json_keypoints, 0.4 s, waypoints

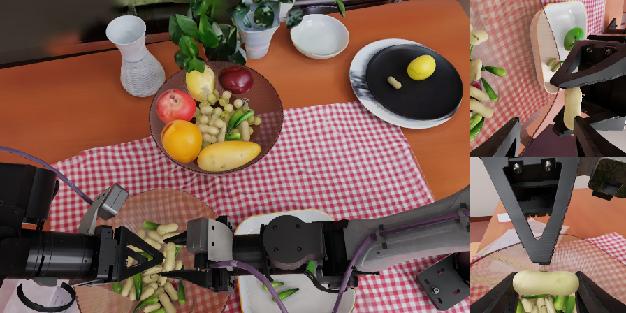R 234 69 164, 44 89 -14, 89 -45 -3, 41. L 246 102 172, -29 -70 -65, -29 -58 76, 40. Camera 117 25 698, 38 -19 -91, -45 -89 0
{"right": {"points": [181.6, -37.8, 180.3, 206.8, 82.4, 164.7, 261.4, 55.2, 162.9]}, "left": {"points": [281.7, 186.5, 250.2, 237.7, 84.8, 195.2, 255.0, 119.7, 149.6]}}

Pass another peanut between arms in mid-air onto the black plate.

{"right": {"points": [155.0, -105.9, 226.0, 183.7, 13.1, 211.1, 233.6, -12.5, 209.1]}, "left": {"points": [281.7, 186.5, 250.2, 237.8, 84.9, 195.1, 255.0, 119.6, 149.7]}}
